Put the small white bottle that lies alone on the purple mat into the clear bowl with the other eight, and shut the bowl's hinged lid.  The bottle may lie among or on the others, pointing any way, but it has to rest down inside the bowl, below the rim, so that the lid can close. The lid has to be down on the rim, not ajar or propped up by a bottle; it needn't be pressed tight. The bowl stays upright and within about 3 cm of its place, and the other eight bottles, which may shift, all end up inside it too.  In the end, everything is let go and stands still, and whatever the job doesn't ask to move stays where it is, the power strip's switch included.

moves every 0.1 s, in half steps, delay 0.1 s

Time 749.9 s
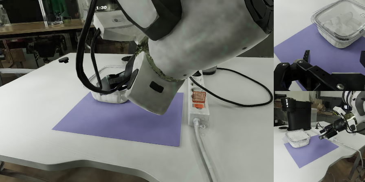C527 R487551357455556569584501554089e483408272

hold
hold
hold
hold
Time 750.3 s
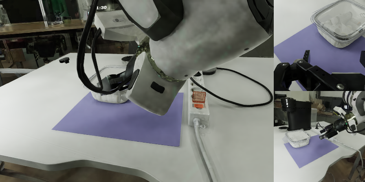C527 R487550357455556569584501554089e484408272

hold
hold
hold
hold
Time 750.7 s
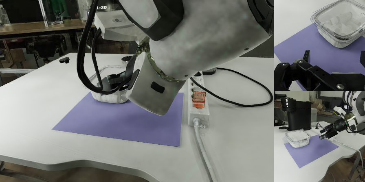C527 R487550357455556569584501554089e484408272

hold
hold
hold
hold
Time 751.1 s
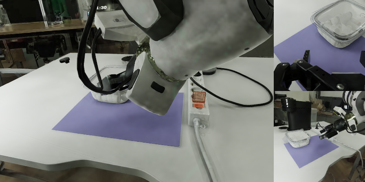C527 R487550357455556569584501554089e484408272

hold
hold
hold
hold
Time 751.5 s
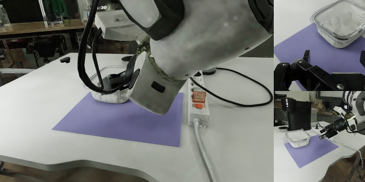C527 R487550357455556569584501554089e484408272

done
